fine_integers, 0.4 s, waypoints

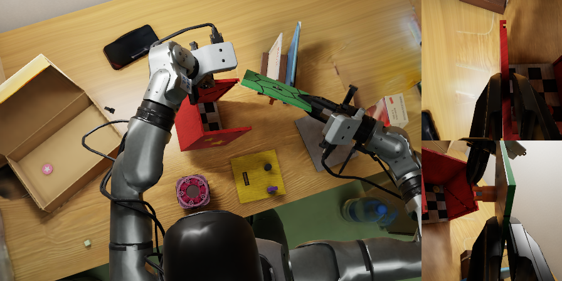R 284 -191 218, 61 78 -15, 69 -44 57, 4. L 370 -32 151, 3 -43 -90, -100 -7 0, 7. Camera 97 10 942, 19 -3 -98, -15 -99 0
28376,-19072,21849,-16314,-15522,-19198,396,36991,-3172,15079,20455,-19099,4714,698

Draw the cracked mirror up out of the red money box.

28355,-19140,21889,-16304,-15518,-19186,0,36057,-3160,14966,21011,-19533,3956,0
